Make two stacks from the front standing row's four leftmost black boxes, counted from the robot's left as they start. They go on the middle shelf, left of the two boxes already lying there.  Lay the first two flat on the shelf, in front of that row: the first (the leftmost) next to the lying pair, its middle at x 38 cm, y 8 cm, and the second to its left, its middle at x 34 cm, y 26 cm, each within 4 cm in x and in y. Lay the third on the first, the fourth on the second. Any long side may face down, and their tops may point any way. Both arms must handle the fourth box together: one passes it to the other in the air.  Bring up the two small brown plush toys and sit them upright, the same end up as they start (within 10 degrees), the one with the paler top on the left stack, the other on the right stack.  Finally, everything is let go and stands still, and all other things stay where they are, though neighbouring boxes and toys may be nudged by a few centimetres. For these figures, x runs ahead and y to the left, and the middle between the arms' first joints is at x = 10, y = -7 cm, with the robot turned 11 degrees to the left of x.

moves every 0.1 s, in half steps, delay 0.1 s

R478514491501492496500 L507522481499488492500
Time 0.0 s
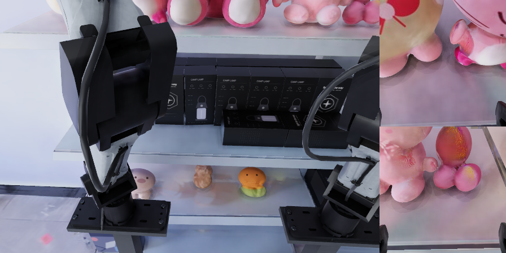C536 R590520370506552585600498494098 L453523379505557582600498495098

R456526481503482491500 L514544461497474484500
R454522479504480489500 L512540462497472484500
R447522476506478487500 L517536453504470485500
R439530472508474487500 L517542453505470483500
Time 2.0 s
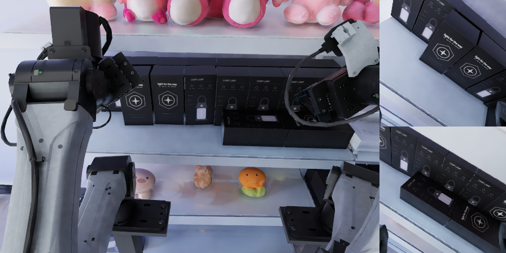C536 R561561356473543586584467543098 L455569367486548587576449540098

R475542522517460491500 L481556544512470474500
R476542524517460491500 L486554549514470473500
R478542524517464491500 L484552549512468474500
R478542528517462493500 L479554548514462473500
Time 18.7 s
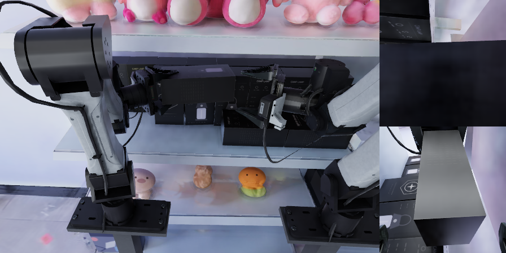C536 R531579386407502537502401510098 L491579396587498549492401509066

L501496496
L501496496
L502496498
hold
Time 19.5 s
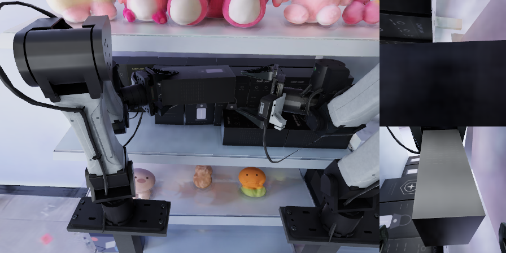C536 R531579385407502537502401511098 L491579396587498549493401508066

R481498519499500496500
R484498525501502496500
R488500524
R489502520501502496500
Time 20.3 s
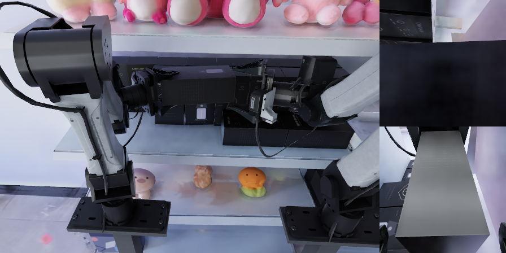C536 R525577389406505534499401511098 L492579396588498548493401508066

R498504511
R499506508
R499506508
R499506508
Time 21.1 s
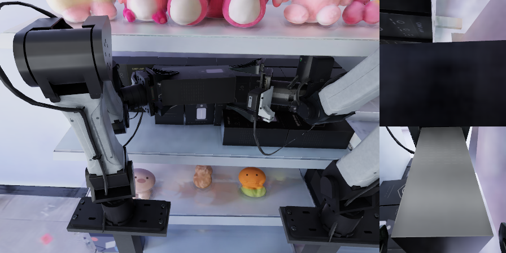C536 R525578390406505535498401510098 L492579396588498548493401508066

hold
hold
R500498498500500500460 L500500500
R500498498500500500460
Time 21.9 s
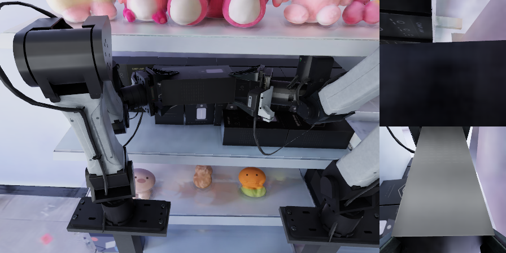C536 R525578390406506535498401511065 L491579396587498548493401508066

R500496498
R500496498
R500486498506498501490 L501506496498502500534
R498474498511498502490 L501514494494502499534
R498472498513498504490 L501514496494502499522
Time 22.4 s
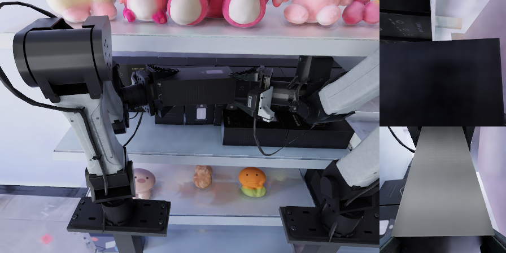C536 R525579390407507535497401512065 L492579396588497548493400507097

R498470498513496504490 L501516496494502499500
R498470498513496504490 L473518506492490499500
R497474496511496504490 L444518519489476498500
R497474496511496504490 L448518519489478498500
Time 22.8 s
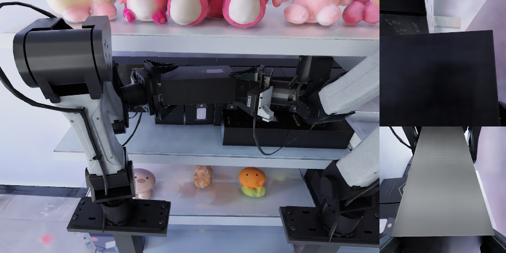C536 R525578390407506536498401511065 L489578397586497552493400506098

R497474496509496503490 L444516515492476499500
R497482496505496503490 L442518516491476497500
R497482496505496503490 L440516516496476499500
R499482496505496503490 L455518509494482499500
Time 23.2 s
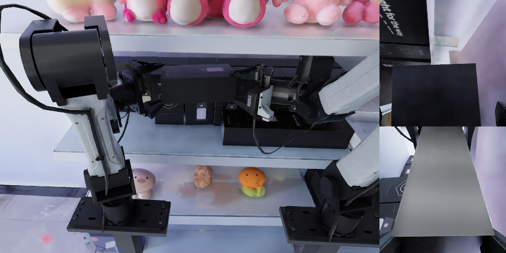C536 R525576390407504536499400507065 L480578400578497562493400504098

R499494496500498500490 L463520508489484496500
R500498498498498500490 L464516506491486497500
R502502502 L466512505496486499500
R500506502498502498490 L470510505496488499500
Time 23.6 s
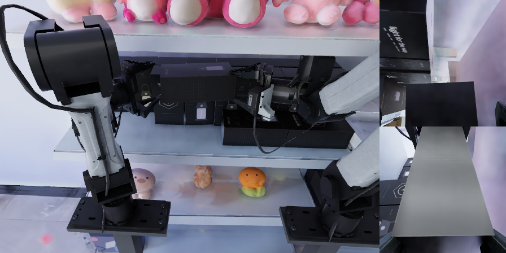C536 R525576390406504534499400508065 L475578401574497567492400505098

R503508504 L474510504496490499500
R503510504496502499490 L474508504496490499500
R503510504 L475508506498490498500
R503512504496502499490 L475506506498490498500
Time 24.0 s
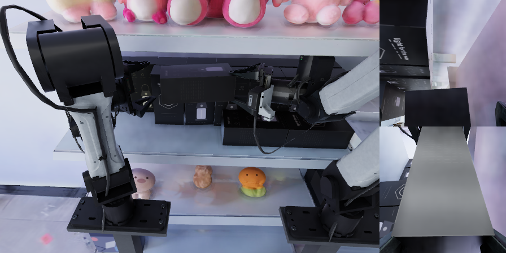C536 R525577389406504534499400509065 L472578401571497570492400503098

R503512504 L479510506495492497500
R503512504 L483514505491494495500
R503512504 L487514504491494495500
R503512504 L488514504491496495500
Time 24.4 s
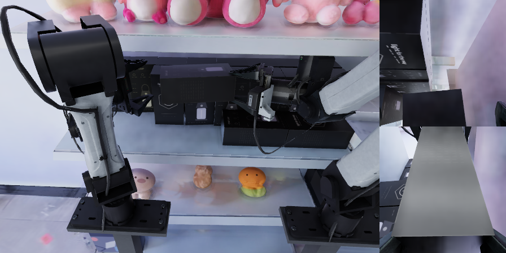C536 R525577389406504534499400509065 L471577401570497571493400502098

R503512504 L488512504493496497500
R503510504 L488512504493496497500
R503510504 L490510504495496497500
R503508504 L494508503
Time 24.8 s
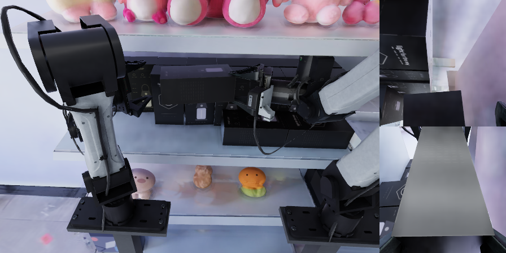C536 R525577390406505534498401511065 L470578401569497572492400504098

R502504502 L496506503
L498504502
hold
hold
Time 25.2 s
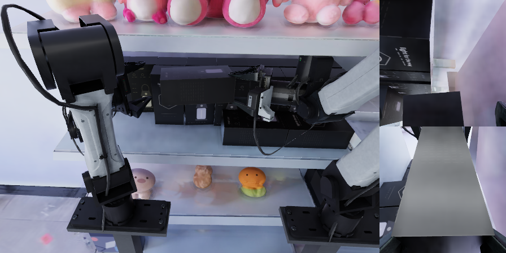C536 R525578390406506534498401511065 L469579402569497572491401505098

hold
hold
R506528487495510493490
R510554474490518485490
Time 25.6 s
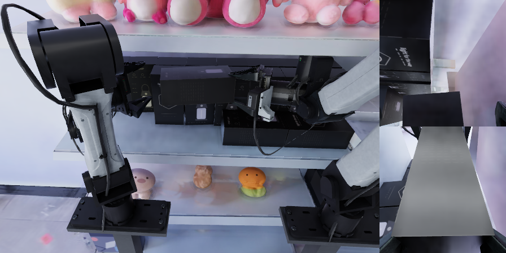C536 R525579390406507534497401513065 L469579402569497572491401505098

R512550472494518487490
R506540465500514486490
R503532459501510484490
R502532451501510482490
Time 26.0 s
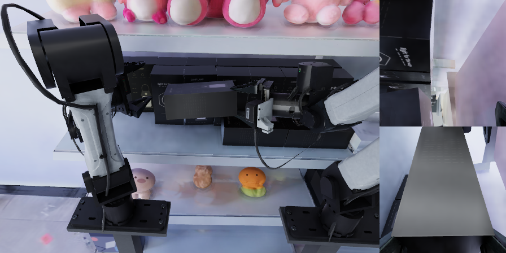C536 R527588385412519543490403522065 L469579402569497572491401505098

R500526453505508481490
R499516456507506481490
R495512458507506481490
R490490461510504484490
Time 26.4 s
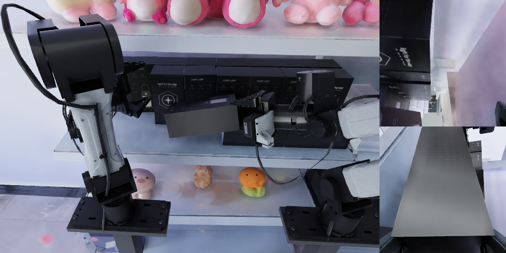C536 R527593376416530546480405525065 L469579402569497572491401505098

R486470466512502488490
R489466467508504489490
R491460469507508491490
R497450470507510491490
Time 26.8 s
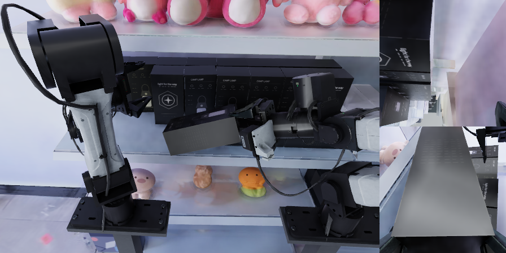C536 R526595367421542545468409528065 L469579402569497573491401505098

R503442471505514491490
R511438468502516489490
R519436465500518490490
R531450465496522487490
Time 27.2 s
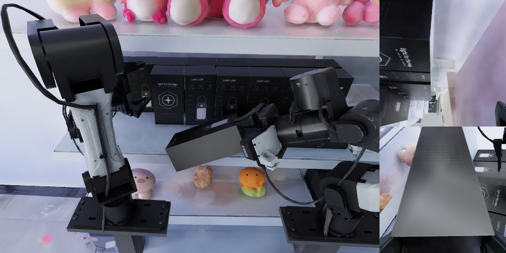C536 R528594358428555544456416533065 L469579402569497573491401505098

R539464465493526483490
R538494473491528479490
R533512480490530477490
R522508498493528485490
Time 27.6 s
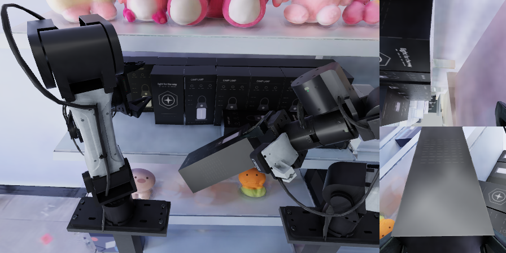C536 R534597348441570541443428541065 L469579402569497573491401505098

R511520508496528487490
R502532510500526488490
R498554500497522482490
R502556502497520484490
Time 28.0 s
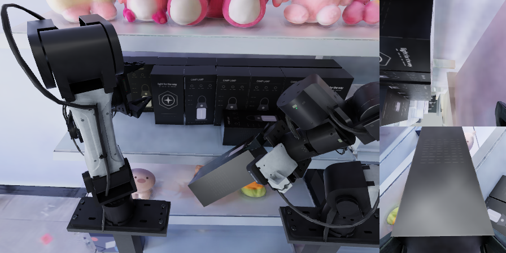C536 R534603346451577541439437547065 L469579402569497573491401505098

R496566503502522486490
R480568501509524492490
R474564502509524494490
R481566507513528496490
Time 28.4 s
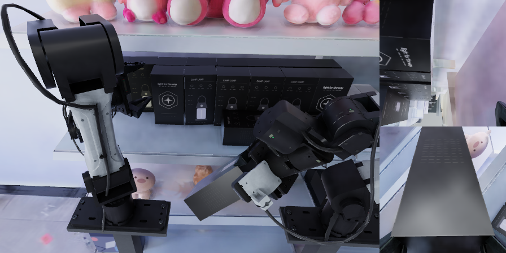C536 R529614343458581541437442551065 L469579402569497573491401505098

R480564515520532499490
R479558520525532504490
R488556526529534503490
R501554532533534503490
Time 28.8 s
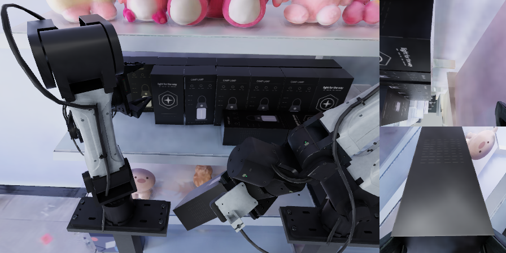C536 R521625342461579548442439554065 L469579402569497573491401505098

R506552538535534504490
R497540541536534510490
R487530543539534516490
R493528546541532516490
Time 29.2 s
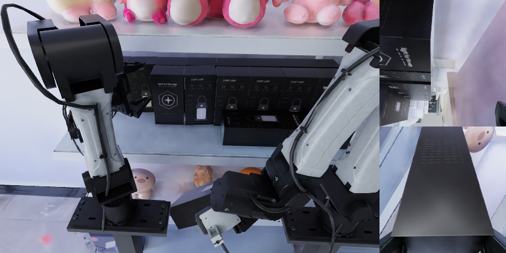C536 R517635343465572559451432554065 L469579402569497573491401505098

R494526550545532515490
R500522553547530513490
R509518555548528510490
R516500546542522507490
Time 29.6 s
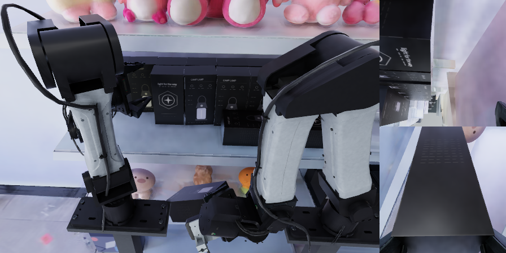C536 R514644347467563571461423550065 L469579402569497573491401505098

R510494537532518507490
R505492530524514508490
R500496526520514511490
R506498525519512507490
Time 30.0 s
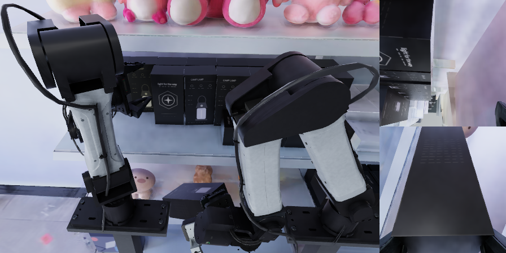C536 R511647348466559574466419549065 L469579402569497573491401505098

R512498524519512503490
R514498526519512503490
R512496526517514503490
R514498526517514503490
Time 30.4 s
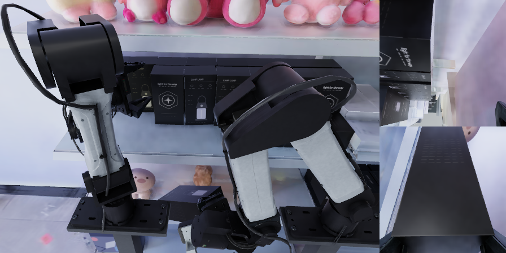C536 R509650348465558574468419549065 L469579402569497573491401505098

R514496526517514503490
R520494525516512501490
R522488525516512501490
R522486525516512501490
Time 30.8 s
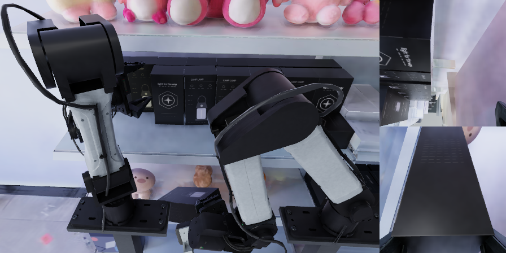C536 R508651348465558574470419549065 L469579402569497573491401505098

R524486524516512499490
R524486524516512499490
R524486524516512499490
R522486525518512499490
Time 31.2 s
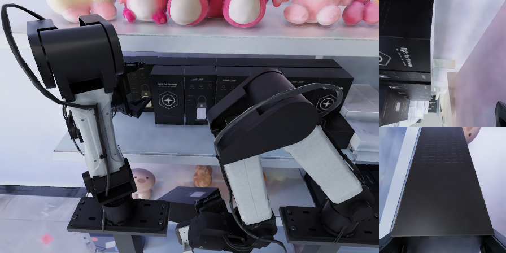C536 R508651349465558574470418550065 L469579402569497573491401505098

R520484521516510499490
R515486518514508500490
R512488512510504500490
R510492509508502499490
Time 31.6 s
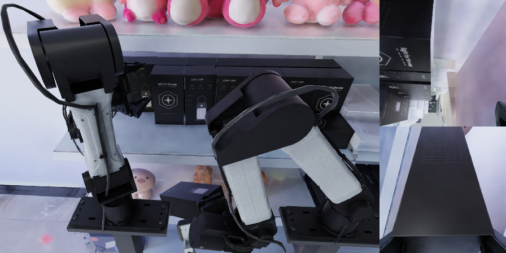C536 R510650351468553578473416546065 L469579402569497573491401505098

R509496505
R506498501
hold
hold
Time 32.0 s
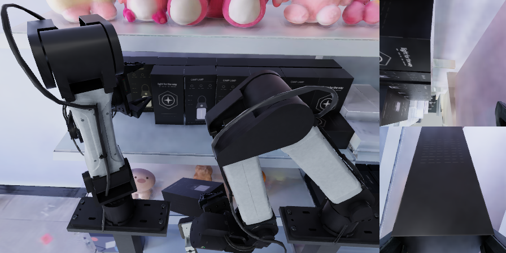C536 R511649351469552580473415545065 L469579402569497573491401505098

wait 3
R482506513509504507490
R466510528518512513490
R471518543527518514490
R482516552531522513490
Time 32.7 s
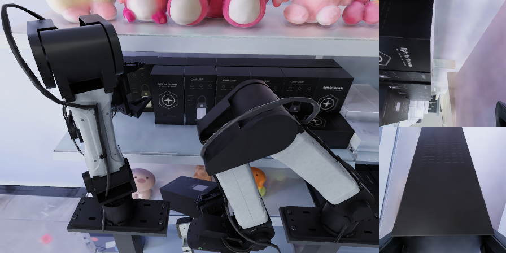C536 R507652354469545584480411541065 L469579402569497573491401505098

R497512555532524509490
R503510558531526503490
R504502560529528503490
R502498562527528504490
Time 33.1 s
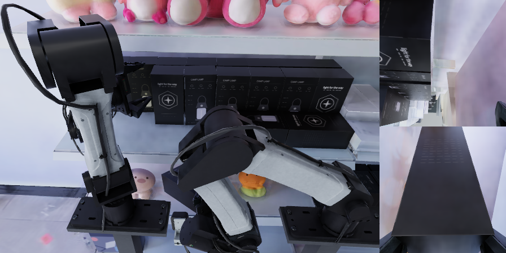C536 R507655363478531592489405529065 L469579402569497573491401505098

R505496566525530502490
R509496569522530498490
R516500574516530497490
R518504570513528496490
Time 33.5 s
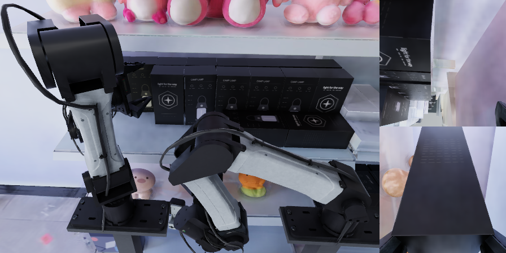C536 R508655375493519598497402519065 L469579402569497573491401505098

R515506554507520495490
R515510540505516493490
R513510530501512496490
R512512526502510498490
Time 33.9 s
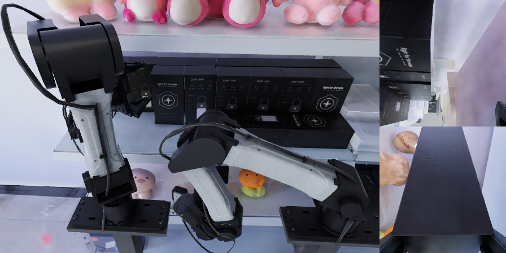C536 R513657382506516599496401516065 L469579402569497573491401505098

R512510522500508500490
R509510519500506500490
R503508518
R501508516501504504490
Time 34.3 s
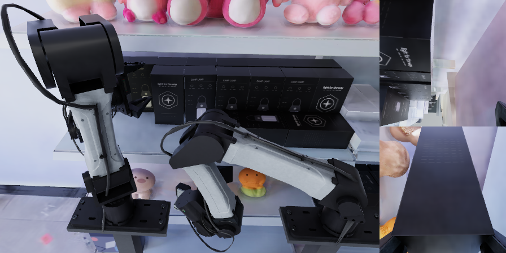C536 R516658385511515598495401515065 L469579402569497573491401505098

R501508516500504502490
R501508516500504502490
R500508514
R496506511
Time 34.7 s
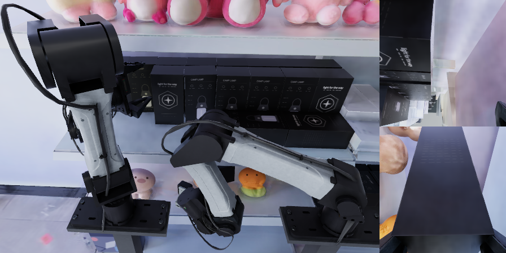C536 R518659387514514598495401515065 L469579402569497573491401505098

R491504508
R489502506
R488502504
R488502504
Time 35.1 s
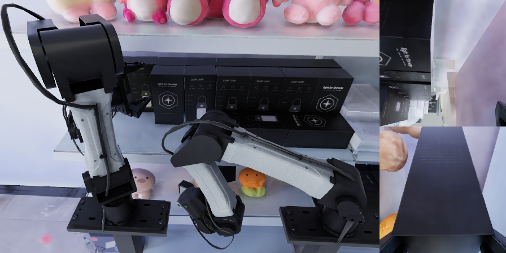C536 R518659387514514598495401515065 L469579402569497573491401505098

R490504504
R492504503
R494504503
R496504501
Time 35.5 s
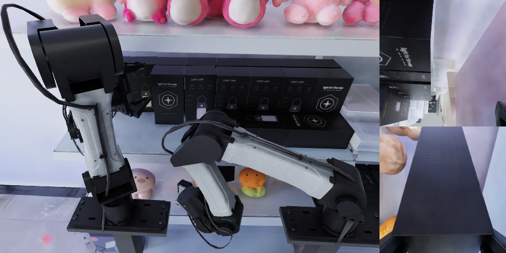C536 R518659388514514598496401514065 L469579402569497573491401505098

R496502501
R496502501
hold
hold
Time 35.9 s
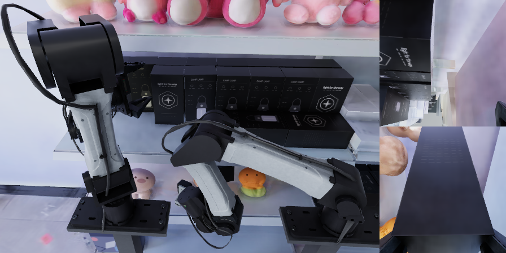C536 R517659388513514598496401515065 L469579402569497573491401505098

hold
hold
hold
R501498480494494503490
R499496460487486508490
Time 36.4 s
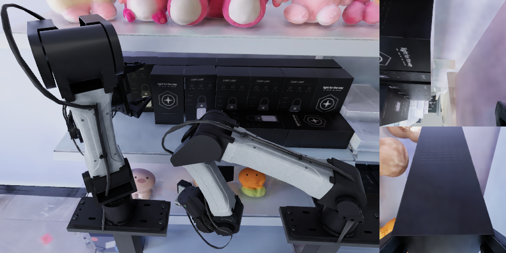C536 R518660388513515598495401516065 L469579402569497573491401505098

R508502472487488508490
R497496494492492515490
R474496529500496522490
R469502544503500520490
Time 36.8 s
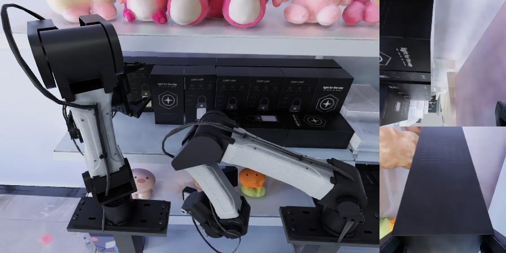C536 R519662385507522597498402522065 L469579402569497573491401505098

R481514535499502508490
R494528513
R500530500493498495490
R498530500493498497490
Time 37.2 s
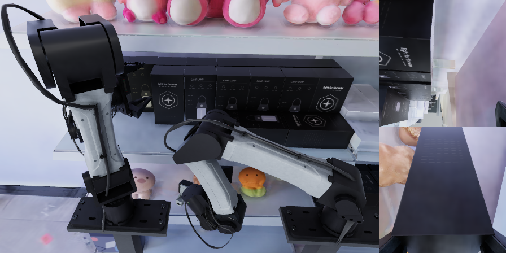C536 R517665390508522597501402522065 L469579402569497573491401505098

R497526507
R499526508496502501490
R515518479496498488490
R530508448498494474490
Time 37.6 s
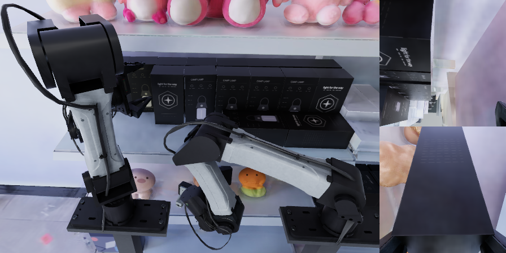C536 R517667391509522597502402522065 L469579402569497573491401505098

R534508446498494474490
R533506442499492472490
R533506444500492474490
R539506441499490472490
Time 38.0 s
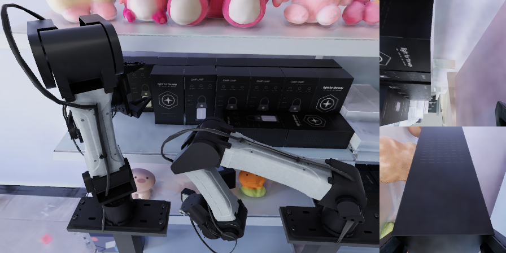C536 R520666384509520598491403521065 L469579402569497573491401505098

R541504441500490474490
R546504446500488474490
R548504450500488476490
R557508454497488472490
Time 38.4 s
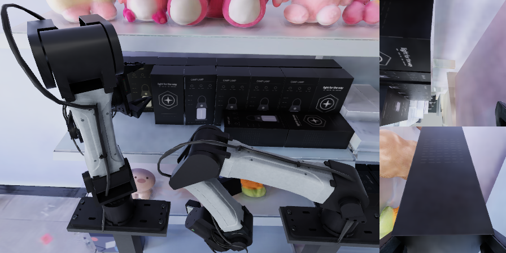C536 R524666377506518598479404519065 L469579402569497573491401505098

R566510459496488466490
R548484474496492476490
R528458483497494484490
R501450492495494495490
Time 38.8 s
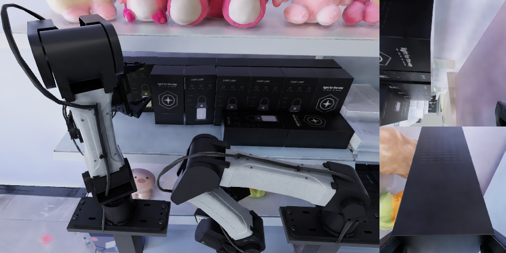C536 R531665372504518598468407519065 L469579402569497573491401505098

R471448497495494507490
R467458497498496511490
R481468497
R499476496
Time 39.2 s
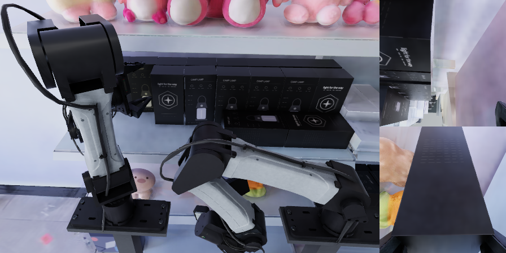C536 R527661372501523597471407522065 L469579402569497573491401505098

R505478495
R504476497506502499490
R502476498508502501490
R498476498509502503490
